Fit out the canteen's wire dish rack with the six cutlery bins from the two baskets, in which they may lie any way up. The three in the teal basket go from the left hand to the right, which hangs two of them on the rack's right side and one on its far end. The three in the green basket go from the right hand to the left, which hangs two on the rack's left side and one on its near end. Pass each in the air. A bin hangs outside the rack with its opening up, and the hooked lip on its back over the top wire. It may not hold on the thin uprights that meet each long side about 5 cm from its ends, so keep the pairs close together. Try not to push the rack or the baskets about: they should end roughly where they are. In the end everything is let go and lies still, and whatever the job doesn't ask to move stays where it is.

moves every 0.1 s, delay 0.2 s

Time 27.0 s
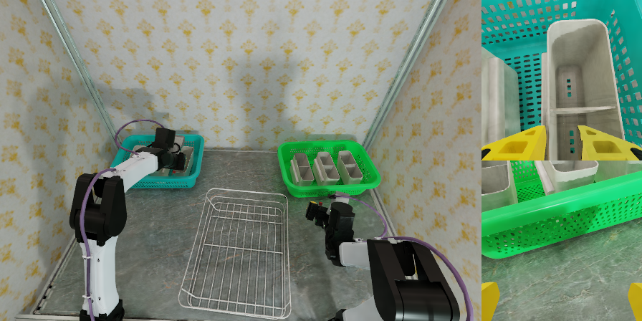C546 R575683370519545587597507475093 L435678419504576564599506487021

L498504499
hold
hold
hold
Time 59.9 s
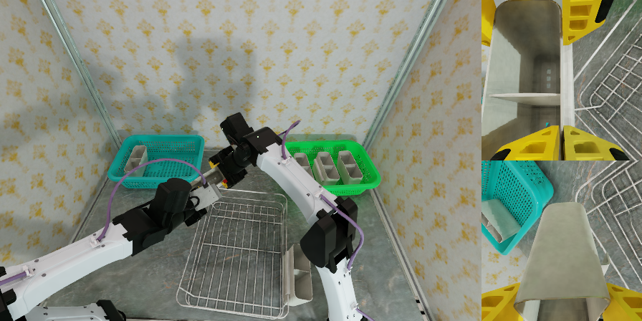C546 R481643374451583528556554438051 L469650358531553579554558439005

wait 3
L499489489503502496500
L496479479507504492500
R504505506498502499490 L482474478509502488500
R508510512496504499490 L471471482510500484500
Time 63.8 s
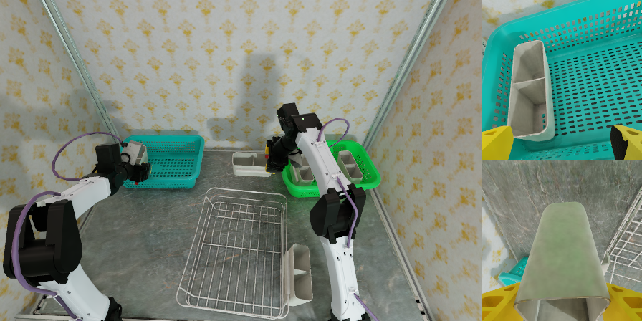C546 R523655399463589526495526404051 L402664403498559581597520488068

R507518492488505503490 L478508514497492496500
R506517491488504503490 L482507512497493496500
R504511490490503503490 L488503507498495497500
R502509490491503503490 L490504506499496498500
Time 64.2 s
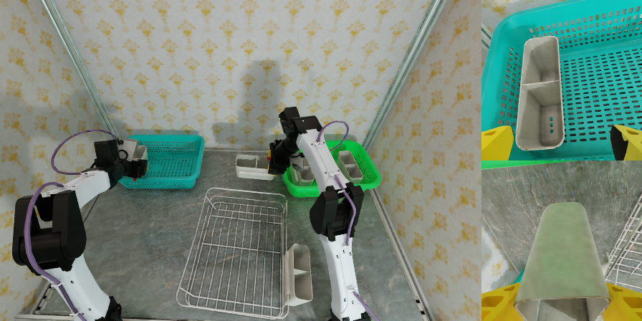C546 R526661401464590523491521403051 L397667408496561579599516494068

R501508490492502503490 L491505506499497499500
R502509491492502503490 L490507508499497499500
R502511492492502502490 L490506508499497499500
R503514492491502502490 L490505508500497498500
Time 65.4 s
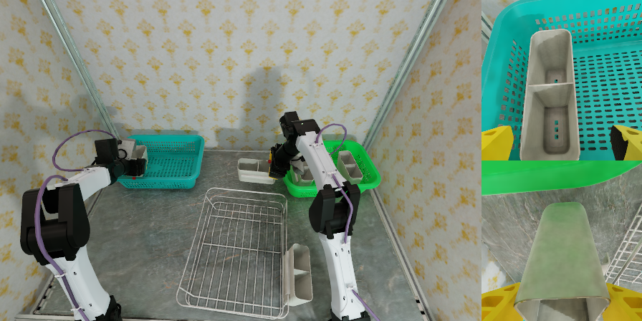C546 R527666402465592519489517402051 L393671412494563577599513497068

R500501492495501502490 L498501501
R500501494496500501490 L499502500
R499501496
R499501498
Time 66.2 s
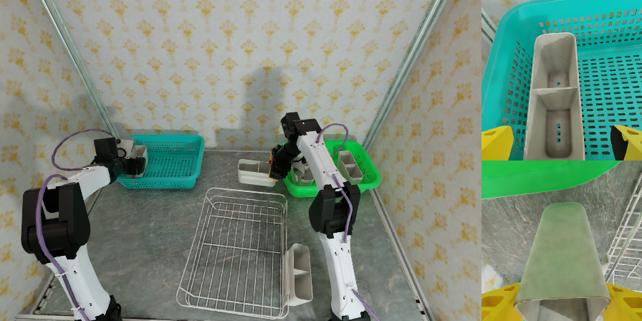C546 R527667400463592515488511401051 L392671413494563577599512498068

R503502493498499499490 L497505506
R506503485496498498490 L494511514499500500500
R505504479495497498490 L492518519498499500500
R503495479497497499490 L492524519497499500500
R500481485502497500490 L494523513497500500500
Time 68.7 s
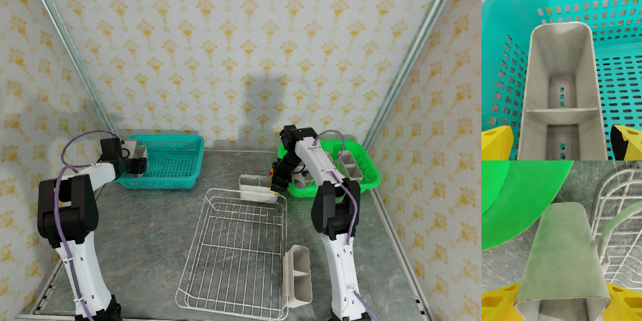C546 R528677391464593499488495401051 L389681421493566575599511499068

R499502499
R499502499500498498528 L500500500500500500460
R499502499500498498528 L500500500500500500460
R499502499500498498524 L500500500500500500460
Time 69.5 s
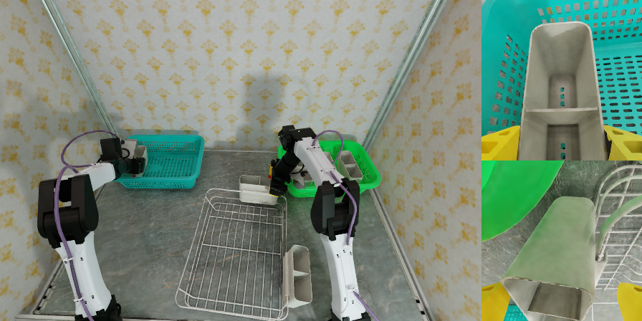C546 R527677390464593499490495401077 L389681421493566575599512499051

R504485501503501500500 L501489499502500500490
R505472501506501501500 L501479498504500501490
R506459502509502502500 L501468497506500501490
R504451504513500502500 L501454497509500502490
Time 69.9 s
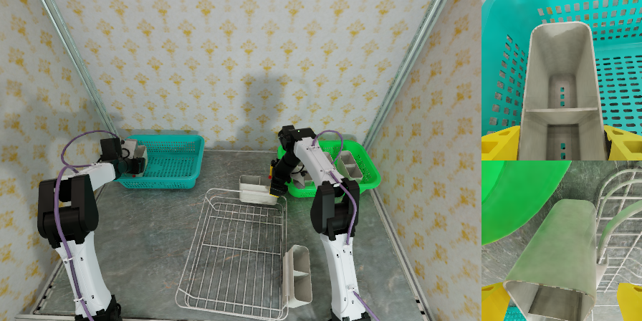C546 R528677391465594499490496401077 L389681421493566575599512499051

R502443506517499503500 L501439497513500503490
R499441505519497503500 L501428497516500503490
R498445505519495504500 L501426495516500503490
R496452505518494503500 L502431494515500503490
R493460504516493503500 L503436493514500503490
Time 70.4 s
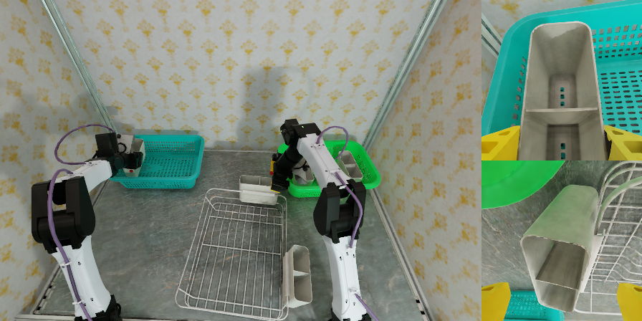C546 R528668391464593507492505400077 L389669421492561579599513500051

R490465503516492502500 L504437492514500504490
R489465502516491502500 L506435491514501504490
R488462501517490502513 L517441487513503506490
R489461501518489502513 L527448483512505508490
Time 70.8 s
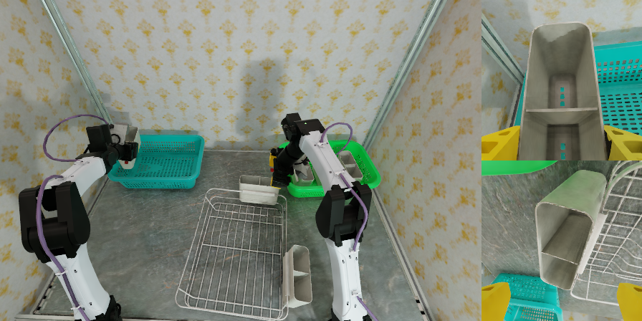C546 R526662391463592512499513401077 L389655420491552585599515501051

R490463502518490502507 L536458481511506509490
R490464501517490503500 L544470481509508509490
R490464502517490503500 L545477482508509509490
R490464501517490503500 L544480481507509508490
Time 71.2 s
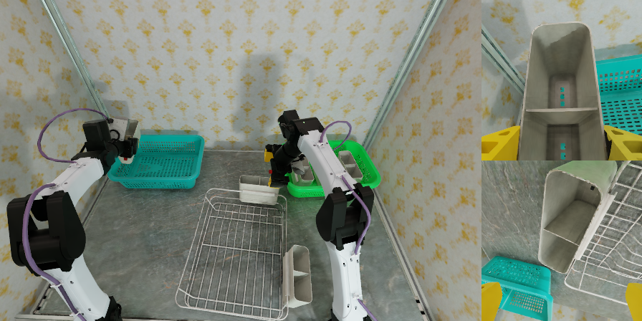C546 R523657390462591516509521403090 L396645415492547588598521498051

R492467502515493503500 L529478486508506506490
R492467501515493503500 L529477486508506506490
R491465501516492503500 L532479484507506506490
R490464500517491503500 L540483480506508507490
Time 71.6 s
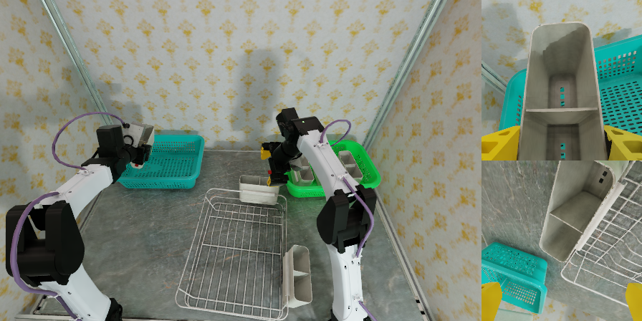C546 R520654389460590519517528406090 L408646410497548588596526488051

R491465501516493503500 L533482484506507505490
R492465500516493503500 L532485483506506505490
R492464501517492503500 L531488481504506506490
R491463500517491503500 L538492477503507507490
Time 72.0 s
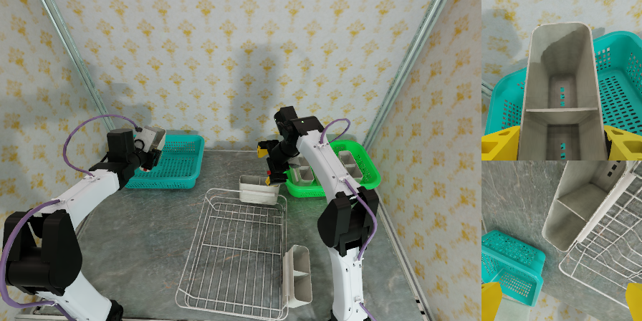C546 R518651388459589522525534409090 L418646405502548588593531481051

R492465501516493503500 L531489482504506505490
R491465500516493503500 L530489481503506505490
R491464499517492503500 L530491479503506505490
R490462499518491503500 L537494476502508506490
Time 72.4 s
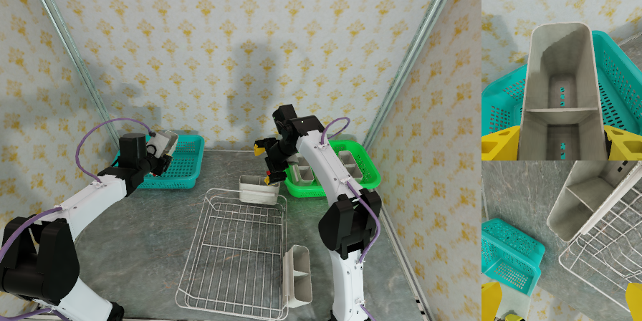C546 R516647387458587525531540414090 L429647400506549587589537473051

R493464501517493504500 L529493480502506504490
R493463501517493504500 L528492481503506505490
R492464500517493504500 L528493480503505505490
R490462498518492504500 L537493476502507506490
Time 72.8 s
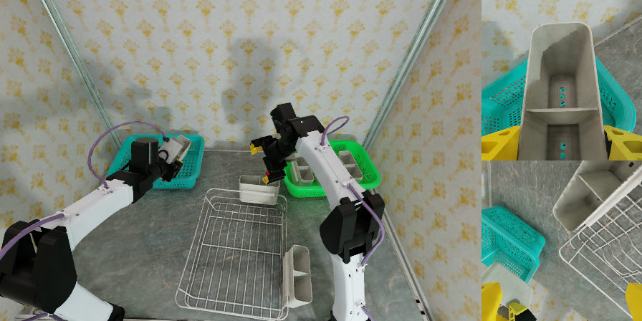C546 R513644385456586527538545419090 L439648395510551586585541466051

R491464499516493504500 L528492480503506504490
R491463499517493504500 L526492481503505504490
R492463500518492504500 L526493480503505505490
R490461498519491504500 L534494477502506505490
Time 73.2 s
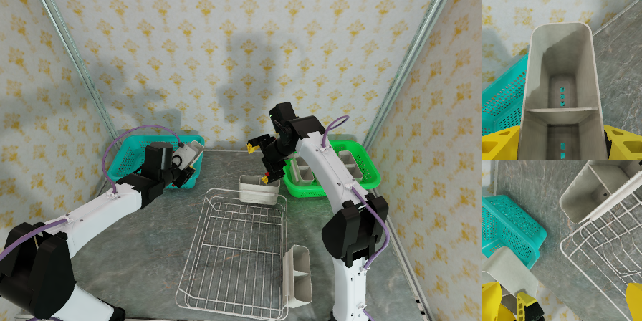C546 R511641384455584529544550425090 L450649390515552584579545458051

R492463499517493504500 L527493481502506504490
R490465500516494504500 L525492482502505504490
R490469501515494504500 L526491482503505504490
R489471501515493504500 L535490479503506505490
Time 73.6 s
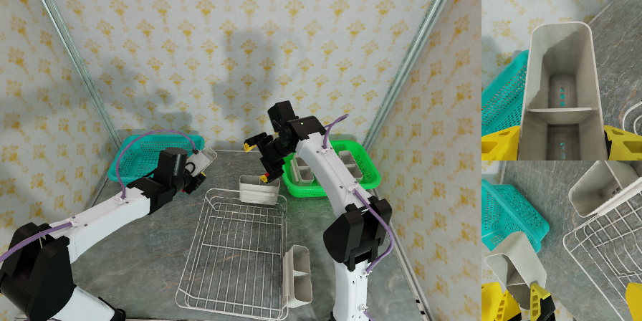C546 R509638382453582532549554432090 L460650385518554582573549452051

R491471502514494504500 L528489484503506503490
R491473503513495504500 L525488487503504502490
R490475503512495504500 L522487491504503502490
R489477504512496504500 L524487491504503502490
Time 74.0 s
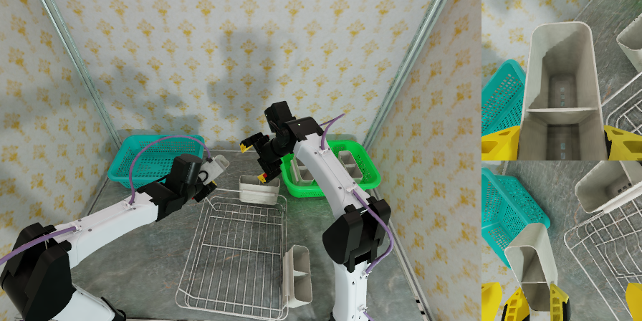C546 R507638382452582532553556437090 L470651378521556580566552445051

R489478504511496504500 L527490490503505502490
R492479506510497504500 L517494495502502502490
R495480506509498504500 L513495498502501501490
R497480506509499504500 L512495499502501500490
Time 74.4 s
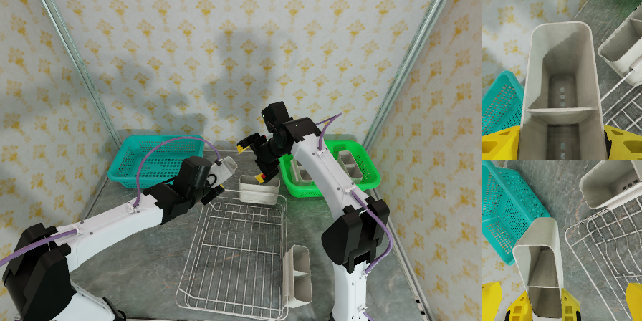C546 R504638381451581531556557440090 L477649375524556580561555443051

R497480505508500504500 L514493498502502499490
R497481505508500504500 L514492498503502499490
R497481505507500504500 L513492498503502498490
R498481504507500504500 L513492499503502498490
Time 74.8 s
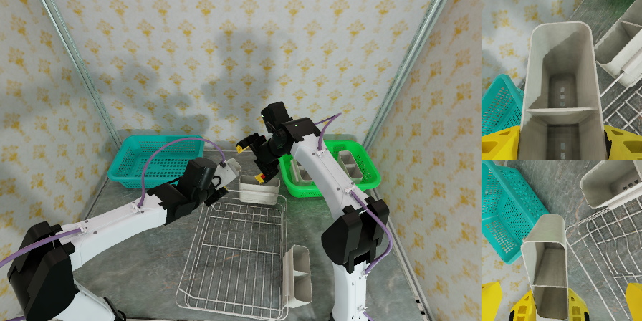C546 R504638381451581531557557441090 L479650374524556579560556442051

R498482504507500504500 L514492499503502498490
R498482504507500504500 L513491500503502498490
R498482504507500504500 L511491500503501498490
R498482504507500504500 L508491501503500498490
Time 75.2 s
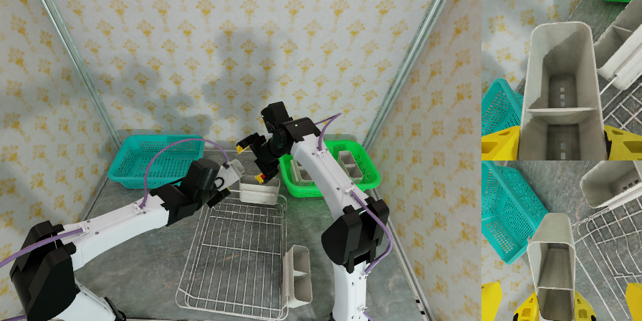C546 R504638381451581531557557441090 L482650373526556578558556441051

R498482504507500504500 L506492501503500498490
R498482504506500504500 L505493501502500498490
R499483502506500503500 L505493501502500498490
R499486501504500503500 L505493501502500498490
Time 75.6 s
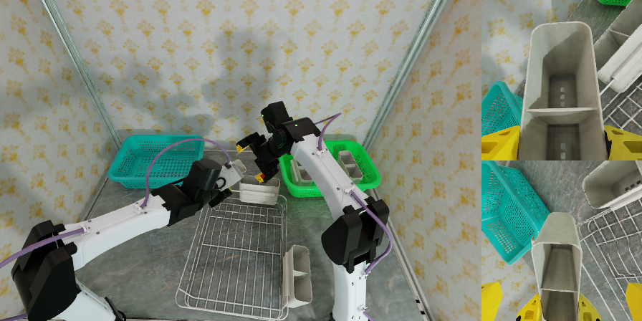C546 R504637381450581533556558441090 L483649373527556578558556441051

R500489500503500502500 L504495501
R500495500 L502497502
L501497502
R499502500 L501497502
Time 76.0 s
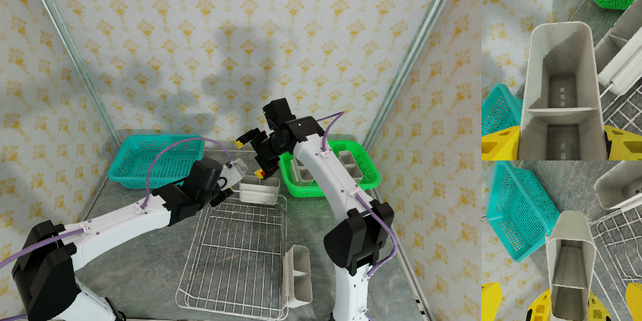C546 R504633382449578537555562444090 L484648372527555579558556441051

R499502500 L501496502
R499502500 L500497501
R499502500 L500498501
R500502500
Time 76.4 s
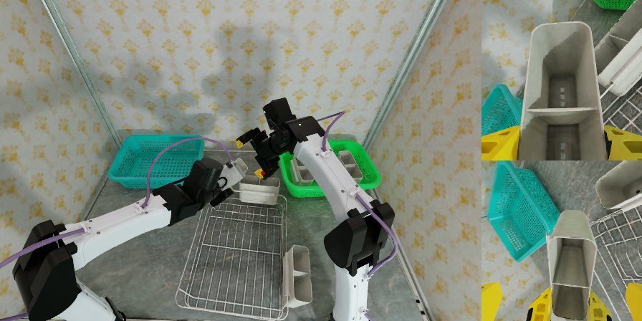C546 R504633382449578537555563445090 L484648373527555579558556441051

R499502500
hold
hold
hold
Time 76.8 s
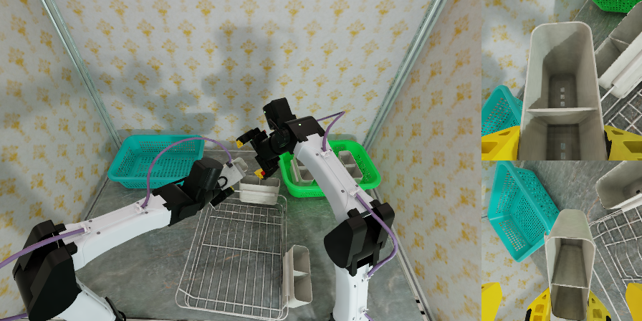C546 R504633382449578537555563445090 L484648373528554579558556441051

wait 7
R496508502498499500500
R492514503497499499500
R487522505496498498500
R484526506495498497500
R485524506496498498500
R489520505497499498500
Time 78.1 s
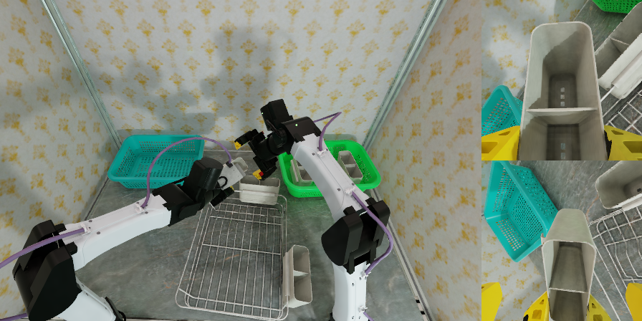C546 R502636383448579534556561444090 L484648373528554579559556441051

R492516504497499498500
R492513505
R492513505
R495513502
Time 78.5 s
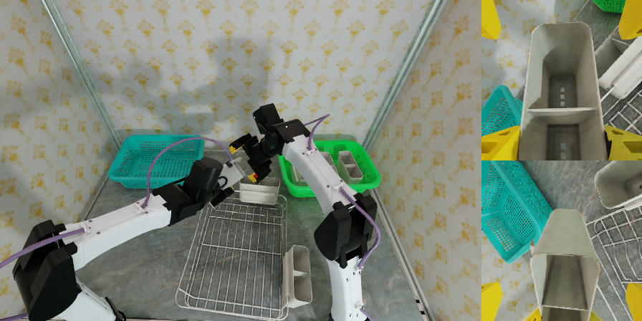C546 R498641384449580531558559443090 L484648373528554579559556441051

R495512502498500499500
R495513503
R494515504498500498500
R494514504
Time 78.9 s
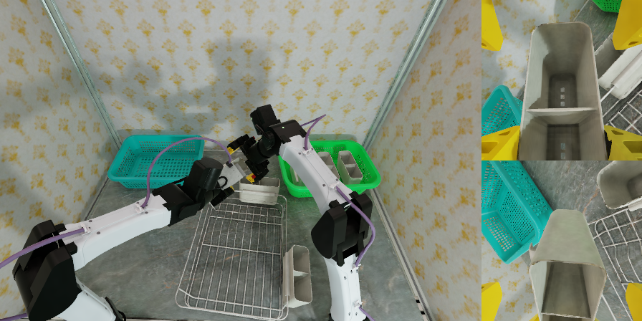C546 R497643384449581530559558443090 L484648373528554579559556441051

R495511504
R497507503
R498505503
R499505503
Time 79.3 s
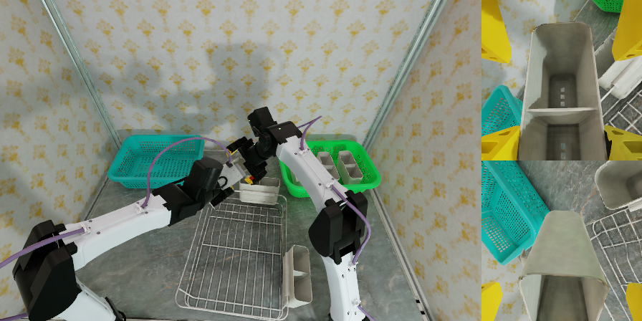C546 R496646385449582528559556443090 L484648373528554579559556441051

R499505503
R499505503
R499504503
R500502503
R501500502
R501499502
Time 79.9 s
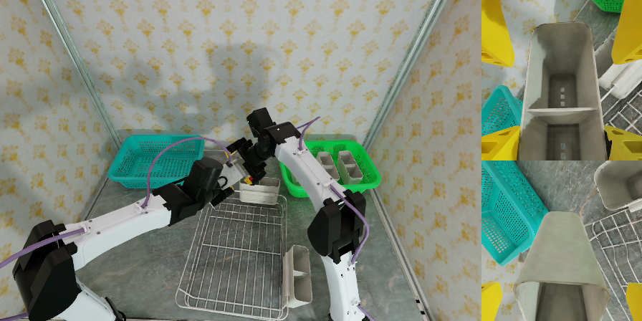C546 R495647385450582527560556442090 L484648373528554579559556441051

R501499501
hold
hold
R501499500500500500460
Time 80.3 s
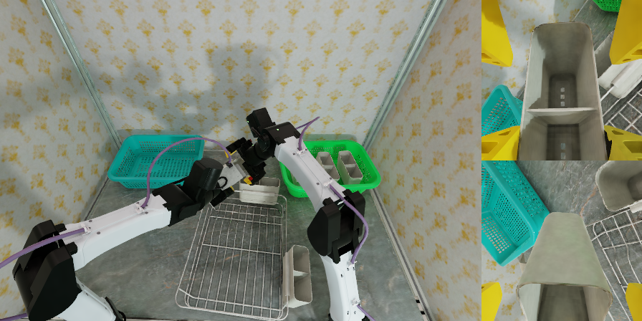C546 R495647385449582528559556442090 L484648373528554579559556441051

R501499500500500500460
R501499500500500500460
R501499500500500500460
R501499500500500500460
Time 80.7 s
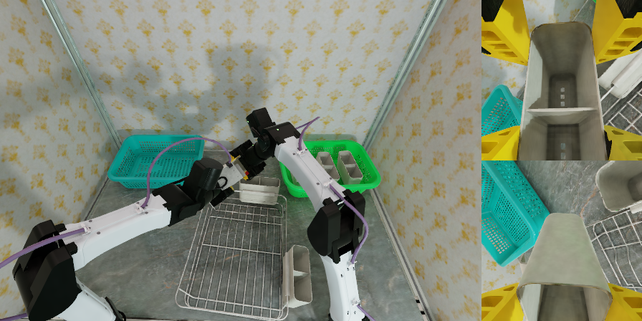C546 R495647385450582528559556442051 L484648373528554579559556441051

R501499500500499500460
R501499500500499500460
L500499500500500500526
L500500499500500500526
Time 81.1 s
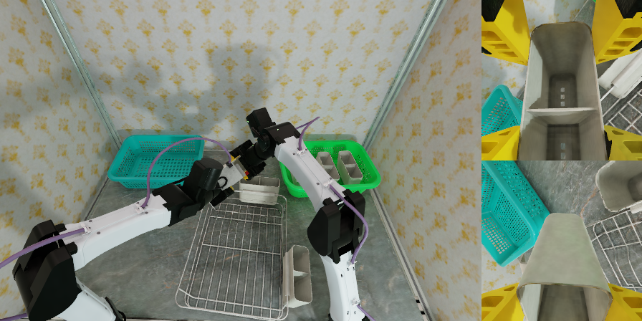C546 R495647386450582528559556442051 L484648373528554579559556442051

L500500499500500500523
R501502499
R501503499
R500502499
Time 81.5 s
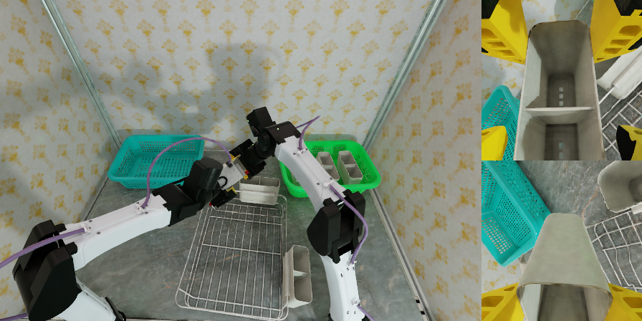C546 R495646386450582528559557443051 L484648373528554580559556442076

R500502499
R500502499 L499494493501501499500
L499487487503503497500
R510508505499500496490 L496481474502505496500
R519517512498501493490 L496477465501507495500
R531511507498499489490 L492481469497508494500
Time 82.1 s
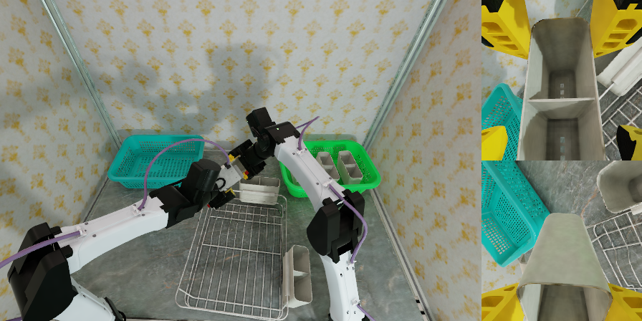C546 R495647386450582528560556443051 L483647371528553580559556442076

R543503499499497487490 L487492476492508494500
R548491489500495486490 L483504483487507495500
R547484482501493487490 L479514489484506497500
R547478477502492488490 L479517491483506497500
